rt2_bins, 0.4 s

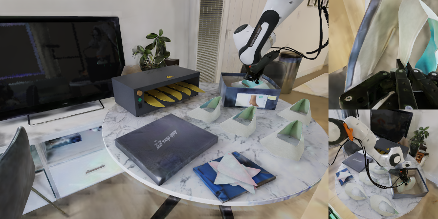R 568 -415 118, -17 -53 -83, 33 76 -55, 5. Camera 144 627 445, 69 -56 -45, -64 -77 -2

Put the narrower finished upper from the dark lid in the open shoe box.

0 127 128 120 128 128 128 254
